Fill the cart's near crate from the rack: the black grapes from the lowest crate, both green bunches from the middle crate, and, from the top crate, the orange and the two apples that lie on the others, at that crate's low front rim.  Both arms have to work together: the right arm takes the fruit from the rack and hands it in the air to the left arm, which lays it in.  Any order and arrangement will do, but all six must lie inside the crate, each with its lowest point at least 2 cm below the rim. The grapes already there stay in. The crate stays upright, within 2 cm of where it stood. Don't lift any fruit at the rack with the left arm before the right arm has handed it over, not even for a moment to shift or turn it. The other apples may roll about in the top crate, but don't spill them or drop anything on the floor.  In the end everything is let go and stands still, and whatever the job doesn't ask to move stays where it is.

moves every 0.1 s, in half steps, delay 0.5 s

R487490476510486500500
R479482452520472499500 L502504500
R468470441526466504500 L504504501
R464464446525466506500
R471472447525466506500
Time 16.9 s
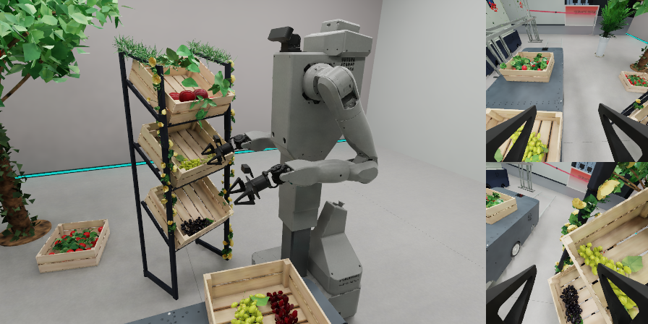C520 R447631623412533467457473586089e591622691 L487632512411534471469499595089e636623569

R478476446527466506500
R483480453527468506500
R485478453527468508500
R488480458527468510500
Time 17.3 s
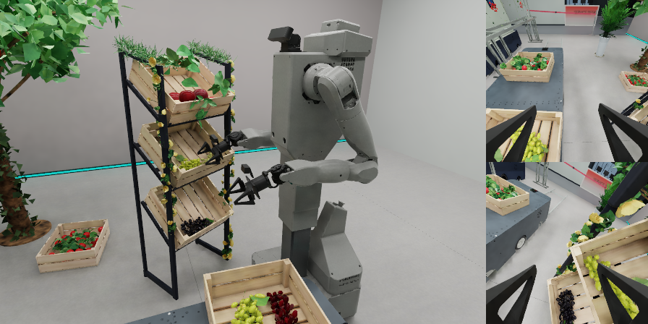C520 R443627614418538456443463574089e577623698 L487632512411534471469499595090e636623569

R492484460527468510500
R499486467529470510500
R504486470529470510500
R512484475529470510500e426464523
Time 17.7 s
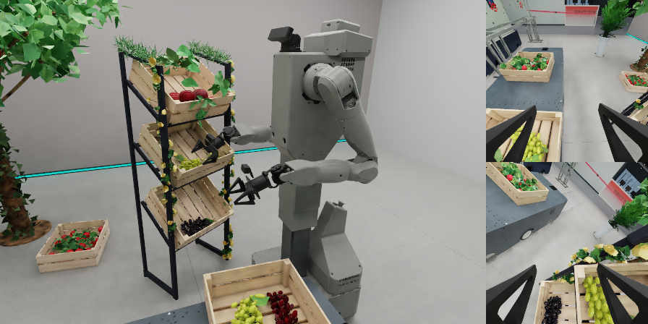C520 R440624604427544447431451554089e557621706 L487632512411534471469499595090e636623569

R515484480528472512500e432464520
R526486486528474512500
R538488490528472512500
R540484504530474515500
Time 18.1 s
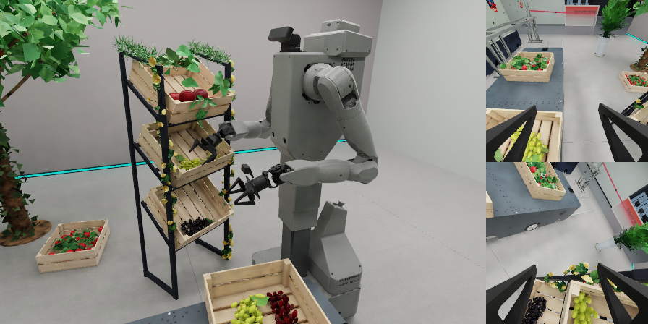C520 R440621595438551440425438524089e536614714 L487632512411534471469499595090e636623569

R543486512532474517500
R553486522530474517500
R558488531530476517500e488452543
R565492540530476519500e501450549
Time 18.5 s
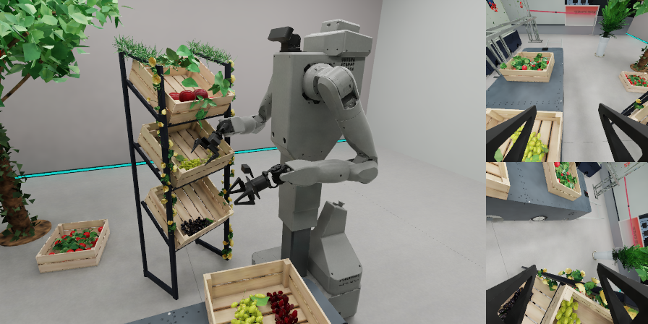C520 R445620591446559441428431496089e523607719 L487632512411534471469499595090e636623569

R572496543528476518500
R581502553528474518500
R574500562527476520500
R570498559523476520500
